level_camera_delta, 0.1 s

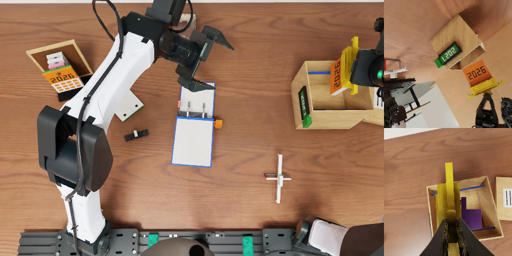R 360 600 363, 2 77 64, 99 6 -10, 8. L 62 646 380, 79 61 -1, 41 -53 75, 92. Camera 883, 0 94 34, 100 0 0

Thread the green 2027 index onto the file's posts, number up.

R521498512494491498492 L472515506509497515501
